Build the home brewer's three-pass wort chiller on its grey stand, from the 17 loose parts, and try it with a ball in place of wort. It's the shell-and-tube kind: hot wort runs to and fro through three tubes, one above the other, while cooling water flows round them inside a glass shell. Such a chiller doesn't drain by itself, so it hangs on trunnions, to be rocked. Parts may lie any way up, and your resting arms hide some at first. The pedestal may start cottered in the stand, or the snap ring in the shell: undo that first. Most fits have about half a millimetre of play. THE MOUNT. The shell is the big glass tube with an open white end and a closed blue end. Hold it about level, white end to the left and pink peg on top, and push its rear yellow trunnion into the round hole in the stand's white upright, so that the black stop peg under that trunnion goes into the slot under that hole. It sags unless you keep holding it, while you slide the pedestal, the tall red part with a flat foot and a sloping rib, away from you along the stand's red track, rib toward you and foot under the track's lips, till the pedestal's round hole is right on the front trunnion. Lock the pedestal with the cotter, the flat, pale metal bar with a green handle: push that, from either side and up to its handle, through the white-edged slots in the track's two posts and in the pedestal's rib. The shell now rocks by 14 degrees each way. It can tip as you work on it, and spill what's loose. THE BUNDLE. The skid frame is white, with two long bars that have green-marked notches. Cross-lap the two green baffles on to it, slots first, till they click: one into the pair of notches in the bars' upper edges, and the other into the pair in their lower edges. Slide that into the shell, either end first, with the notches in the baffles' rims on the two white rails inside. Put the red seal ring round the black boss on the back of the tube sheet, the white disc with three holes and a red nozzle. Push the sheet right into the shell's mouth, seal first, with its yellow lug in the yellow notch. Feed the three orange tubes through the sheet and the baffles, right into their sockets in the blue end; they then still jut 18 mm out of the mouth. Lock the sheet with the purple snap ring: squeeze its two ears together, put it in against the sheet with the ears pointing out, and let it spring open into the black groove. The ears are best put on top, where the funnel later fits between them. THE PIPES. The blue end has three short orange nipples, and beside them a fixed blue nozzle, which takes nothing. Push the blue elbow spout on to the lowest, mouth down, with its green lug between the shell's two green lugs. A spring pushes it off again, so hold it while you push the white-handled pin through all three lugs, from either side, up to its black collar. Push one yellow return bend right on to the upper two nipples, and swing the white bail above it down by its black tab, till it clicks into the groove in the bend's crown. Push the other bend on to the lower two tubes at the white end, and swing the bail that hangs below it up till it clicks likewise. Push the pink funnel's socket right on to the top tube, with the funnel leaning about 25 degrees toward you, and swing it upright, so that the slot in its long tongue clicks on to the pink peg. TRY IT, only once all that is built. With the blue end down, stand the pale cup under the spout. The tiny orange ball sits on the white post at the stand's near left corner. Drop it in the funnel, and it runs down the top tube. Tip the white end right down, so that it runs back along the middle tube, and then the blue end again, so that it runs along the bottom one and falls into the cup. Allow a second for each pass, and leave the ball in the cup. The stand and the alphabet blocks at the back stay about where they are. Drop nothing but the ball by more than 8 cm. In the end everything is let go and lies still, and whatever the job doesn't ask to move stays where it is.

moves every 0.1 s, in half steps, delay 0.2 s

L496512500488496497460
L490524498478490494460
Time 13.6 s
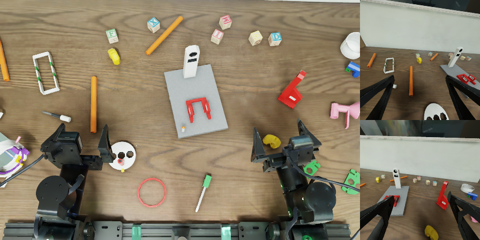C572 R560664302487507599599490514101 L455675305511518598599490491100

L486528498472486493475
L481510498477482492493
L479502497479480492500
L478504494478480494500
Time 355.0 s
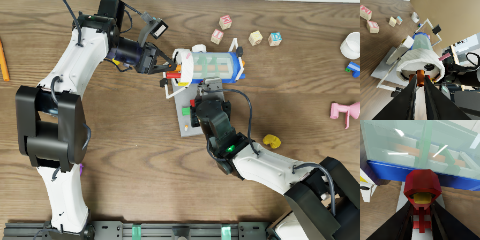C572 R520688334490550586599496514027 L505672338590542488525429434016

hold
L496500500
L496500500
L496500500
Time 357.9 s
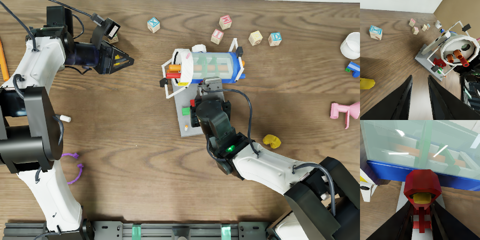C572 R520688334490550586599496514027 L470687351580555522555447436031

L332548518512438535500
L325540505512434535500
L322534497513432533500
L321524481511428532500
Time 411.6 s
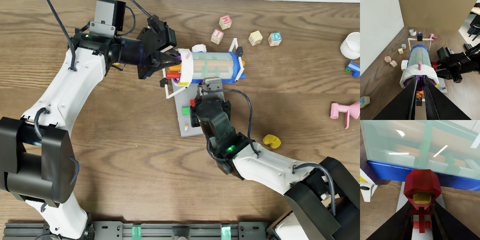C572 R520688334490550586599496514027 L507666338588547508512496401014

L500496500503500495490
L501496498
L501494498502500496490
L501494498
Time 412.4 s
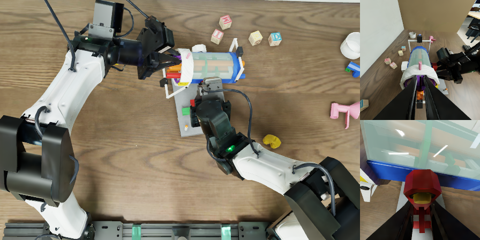C572 R520688334490550586599496514027 L507666339590544508511496401014

L501494498
L501494498
L501494498
L501494498
L501494498
L501494498
L501494498
L501494498
L500494500
L502494501504498497490
L502494501
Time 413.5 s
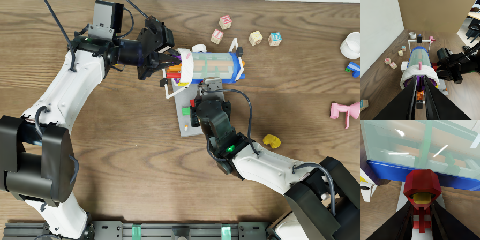C572 R520688334490550586599496514027 L507666339590543508511496401014

L502494501500498496490
L502494501501498494490
L502494501503500493490
L502494501502500492490
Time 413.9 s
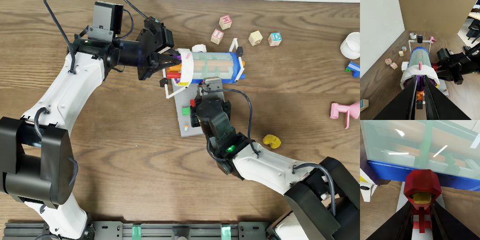C572 R520688334490550586599496514027 L507666339590542510512497401014

L502494501502500492490
L503494499501500494490
L503494499501500494490
L503494499
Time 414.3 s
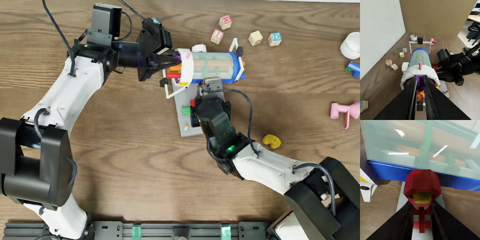C572 R520688334490550586599496514027 L507666339591539510512497401014

L503494499
L504492500
L504492500
L504492500
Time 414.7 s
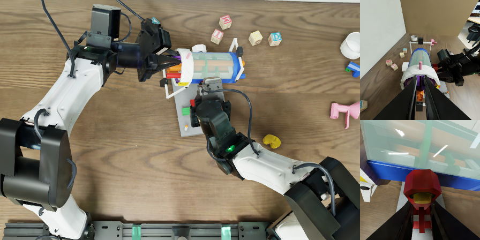C572 R520688334490550586599496514027 L507666339592538511513497401014

L503492499
L503492499
L503492499
L503492499
L503492499
L503492499
L503494499
L503494499
L504494500
L504494500504504497490
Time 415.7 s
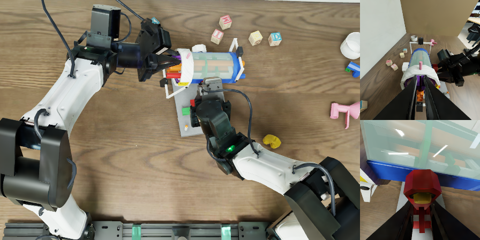C572 R521688334490550586599496514027 L507666339592538511513497401014

L504494500504504497490
L507494499504504495490
L507494499504504495490
L505496498
L504496500
L504496500
L504496500
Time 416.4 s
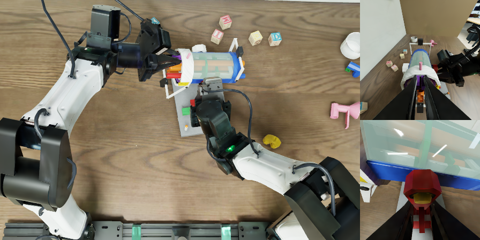C572 R521688334490550586599496514027 L507666339592537511512498401014

L504496500
L504496500
L504496500
L504496500
L504496500
L504496500
L504496500
L504496500
L504496500501504498535
L504496500501504498535
L503498499500502500524
hold
L496502505
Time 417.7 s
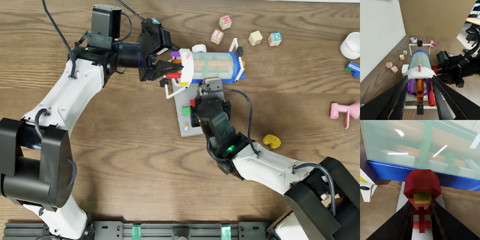C572 R520688334490550586599496514027 L508665338593536510511499401048

L496502505
L493504506
L493504506
L493504506
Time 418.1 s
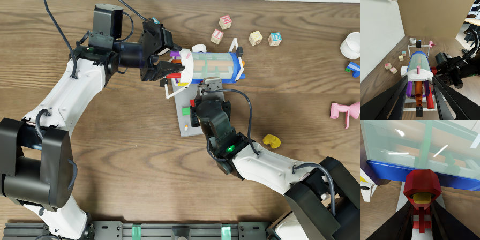C572 R520688334490550586599496514027 L509664338593536509510499401048

L493504506
L493504506
L496504505
L498504504
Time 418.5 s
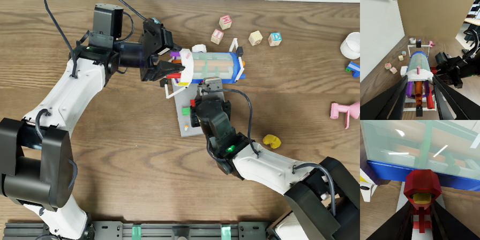C572 R520688334490550586599496514027 L509664338593536509510499400048

L498504504
L498504504
L499504502
L497504501
L497504501
L497504501
L499504502
L499504502
L497504501
R500500500500500500518 L497504501
R500500500500500500518
R500500500500500500515
R514498507501506498500
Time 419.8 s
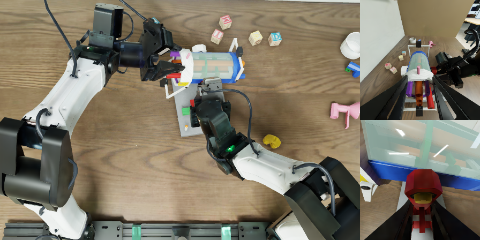C572 R519688333487550585598496517043 L509665338593536509510499401048

R514498507501508498500
R514498507501506498500
R514498507501506498500
R514498507501506498500
R514498507501506498500
R513498506501506498500
R513498506503506499500
R513496506503506499500
R513496506503506499500
